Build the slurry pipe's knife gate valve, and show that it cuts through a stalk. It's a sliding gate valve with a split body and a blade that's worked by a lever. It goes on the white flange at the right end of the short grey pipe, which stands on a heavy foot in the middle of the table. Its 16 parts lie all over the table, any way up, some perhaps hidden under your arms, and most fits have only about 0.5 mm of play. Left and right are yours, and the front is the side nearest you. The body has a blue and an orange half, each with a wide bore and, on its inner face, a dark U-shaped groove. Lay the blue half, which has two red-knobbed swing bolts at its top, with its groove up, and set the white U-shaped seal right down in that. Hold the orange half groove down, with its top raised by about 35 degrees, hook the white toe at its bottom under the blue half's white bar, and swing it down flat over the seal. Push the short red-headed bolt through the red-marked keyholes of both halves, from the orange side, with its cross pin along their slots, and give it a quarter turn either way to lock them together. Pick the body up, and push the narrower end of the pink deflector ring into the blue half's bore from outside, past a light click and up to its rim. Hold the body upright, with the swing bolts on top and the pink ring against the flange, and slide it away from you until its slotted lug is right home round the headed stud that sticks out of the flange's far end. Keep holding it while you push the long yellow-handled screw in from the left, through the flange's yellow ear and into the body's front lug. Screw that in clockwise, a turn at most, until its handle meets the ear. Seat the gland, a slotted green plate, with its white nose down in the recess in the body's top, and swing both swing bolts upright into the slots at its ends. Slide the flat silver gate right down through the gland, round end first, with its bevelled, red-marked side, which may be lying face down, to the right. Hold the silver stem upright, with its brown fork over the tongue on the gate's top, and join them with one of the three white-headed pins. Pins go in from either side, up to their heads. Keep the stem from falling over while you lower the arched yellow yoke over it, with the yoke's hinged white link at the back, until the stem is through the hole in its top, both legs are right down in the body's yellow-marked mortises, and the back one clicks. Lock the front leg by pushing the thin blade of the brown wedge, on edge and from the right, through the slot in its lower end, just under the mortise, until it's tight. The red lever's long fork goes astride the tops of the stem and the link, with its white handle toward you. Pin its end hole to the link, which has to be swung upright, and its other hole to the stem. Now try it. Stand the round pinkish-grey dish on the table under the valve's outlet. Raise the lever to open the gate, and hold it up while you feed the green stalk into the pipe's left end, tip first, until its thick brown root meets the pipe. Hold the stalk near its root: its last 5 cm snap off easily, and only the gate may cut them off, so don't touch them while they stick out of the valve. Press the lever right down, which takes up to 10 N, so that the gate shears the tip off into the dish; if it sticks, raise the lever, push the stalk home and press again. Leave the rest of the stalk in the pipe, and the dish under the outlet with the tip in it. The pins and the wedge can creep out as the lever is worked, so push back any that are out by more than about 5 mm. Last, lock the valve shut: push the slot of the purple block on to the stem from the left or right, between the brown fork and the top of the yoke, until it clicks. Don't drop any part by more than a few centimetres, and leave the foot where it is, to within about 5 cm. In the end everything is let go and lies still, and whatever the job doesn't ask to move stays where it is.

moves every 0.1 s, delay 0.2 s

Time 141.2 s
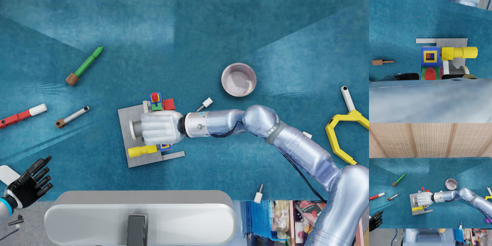C580 R487737285502600491402500479035e578667251 L408747268543481588499598522045e377668178

R500492501
R500483502
R499477502
R498476502
R498486501
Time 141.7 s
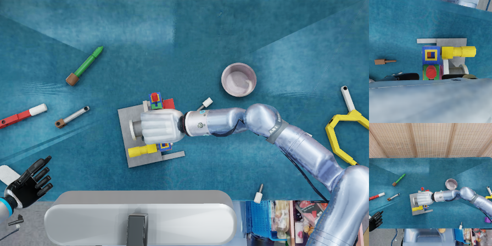C580 R488733286502599490402500480035e578665251 L408747268543481588499598522045e377668178

R499495500
hold
hold
hold
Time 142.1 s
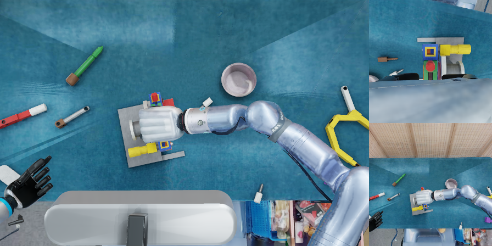C580 R487729286502600490402500479035e579662250 L408747268543481588499598522045e377668178

hold
R508495500500503500500 L504498502497498498500
R517492501500507499500 L507495505493495495500
R538488503499515498500 L515490511485491490500
R554487503499521497500 L520486516479487486500
R564495504499523495500 L526484518477486485500
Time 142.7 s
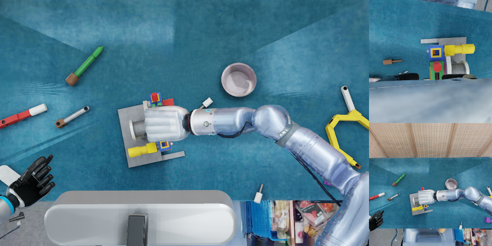C580 R492726286502599489401501487035e583658247 L410746270536486592505599514045e377663182

R564503502499523495500 L526486517477485486500
R565508502500523495500 L528487517477485487496
R564509503500523496500 L529489517478484487500
R563507503501523497500 L532490518479483486500
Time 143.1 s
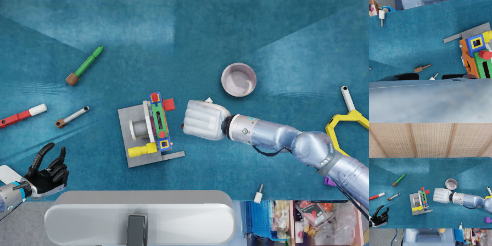C580 R517725288504599487402507518035e597648233 L419741277512513598527595484045e377649200

R564504504502523498500 L534491518479482485500
R563503503503523497500 L536490519481481485500
R564504504503524497500 L537490520482480486500
R555506502501521497500 L538489521482479486500
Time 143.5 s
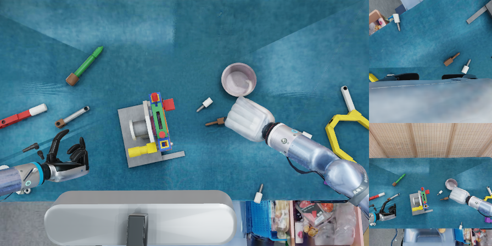C580 R543728289504599487413510549035e605644218 L431737284492543590554578468045e382641215

R547507502500518497500 L539487522482479485500
R531505501500512498500 L538485522481479485500
R520504500500508498500 L538484523481480485500
R508502500500503499500 L539484522481480486500
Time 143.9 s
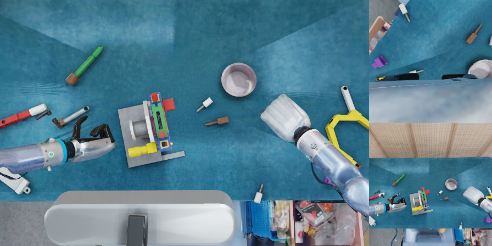C580 R564730290505599488430513571035e607641209 L445732293478569569579554471045e389638227

R503501500 L539486521480480486500
L538490520480481486500
L537494519480481486500
L537502516479481486500
